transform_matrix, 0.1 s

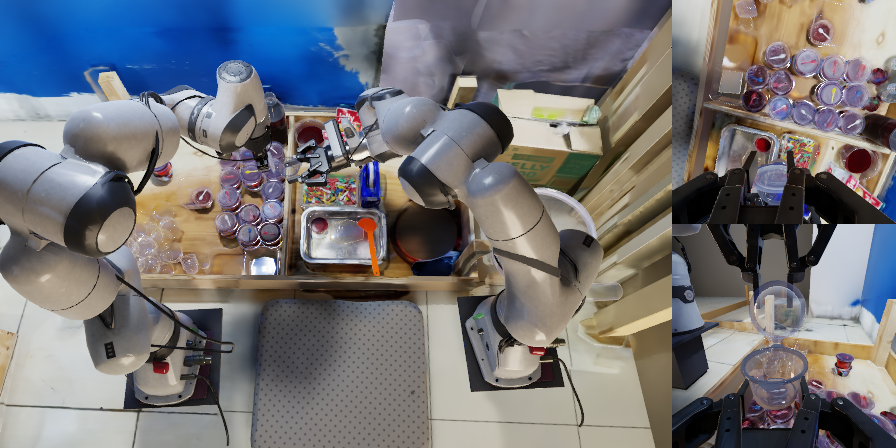R 431 108 272, -18 96 -21, 98 19 0, 49. L 416 168 355, 0 -2 -100, 98 19 -1, 33. Camera -256 6 1489, 40 -1 -92, -5 -100 -1
right matrix: -0.038 0.982 -0.183 0.431 0.211 0.187 0.959 0.108 0.977 -0.002 -0.214 0.272; gripper: 0.049
left matrix: -0.189 0.982 -0.002 0.416 0.982 0.189 -0.018 0.168 -0.017 -0.005 -1.000 0.355; gripper: 0.033

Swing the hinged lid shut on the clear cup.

right matrix: -0.039 0.982 -0.184 0.432 0.210 0.188 0.960 0.108 0.977 -0.001 -0.213 0.272; gripper: 0.009
left matrix: -0.187 0.982 0.000 0.427 0.982 0.187 -0.001 0.129 -0.001 -0.001 -1.000 0.345; gripper: 0.026
